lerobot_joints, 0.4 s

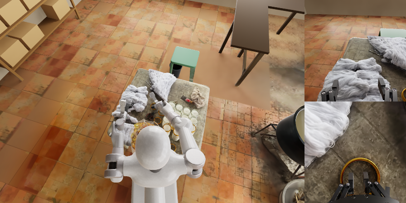R joints 64 -4 -108 -21 92 27 2, 628 -12 25, 47 24 -85, 51 -86 4, 17. L joints 0 9 1 -102 -9 26 -7, 567 216 242, 96 -15 -24, -15 -99 2, 71. Camera -113 5 1454, 49 0 -87, -2 -100 -1
{"right_j1.pos": 64.0, "right_j2.pos": -4.4, "right_j3.pos": -108.5, "right_j4.pos": -21.1, "right_j5.pos": 91.9, "right_j6.pos": 27.4, "right_j7.pos": 1.6, "right_grip.pos": 24, "left_j1.pos": -0.5, "left_j2.pos": 9.4, "left_j3.pos": 1.0, "left_j4.pos": -101.9, "left_j5.pos": -9.5, "left_j6.pos": 26.0, "left_j7.pos": -6.5, "left_grip.pos": 100}

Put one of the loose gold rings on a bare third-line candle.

{"right_j1.pos": 61.9, "right_j2.pos": -8.3, "right_j3.pos": -109.6, "right_j4.pos": -13.3, "right_j5.pos": 90.7, "right_j6.pos": 26.6, "right_j7.pos": 5.5, "right_grip.pos": 23, "left_j1.pos": -0.5, "left_j2.pos": 9.4, "left_j3.pos": 1.0, "left_j4.pos": -101.9, "left_j5.pos": -9.5, "left_j6.pos": 26.0, "left_j7.pos": -6.5, "left_grip.pos": 100}
